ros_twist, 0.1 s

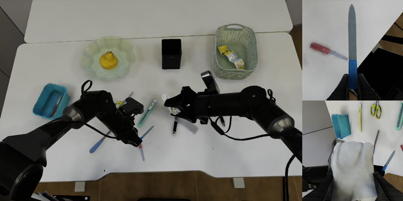R 281 -20 233, 15 85 -50, -29 -45 -84, 37. L 210 96 113, -23 -37 -90, -58 -69 44, 7. Camera 8 1 887, 41 6 -91, 4 -100 -5

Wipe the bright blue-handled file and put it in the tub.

right_twist: {linear: {x: -0.063, y: 0.090, z: -0.008}, angular: {x: 0.05, y: 0.09, z: 0.16}}
right_gripper: {position: 0.000}
left_twist: {linear: {x: 0.002, y: 0.046, z: 0.028}, angular: {x: -0.20, y: 0.07, z: 0.23}}
left_gripper: {position: 0.000}
